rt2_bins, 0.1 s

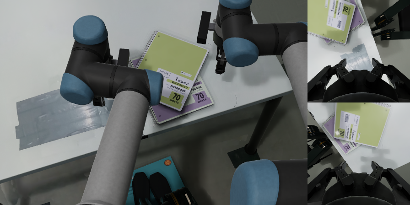R 730 -227 151, 1 -4 -100, 93 -37 2, 85. L 687 139 150, 0 1 -100, -96 27 1, 85. Camera 144 86 1141, 43 -8 -90, -17 -98 0

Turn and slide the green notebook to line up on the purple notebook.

0 143 129 119 127 129 151 0 142 124 118 128 128 117 0
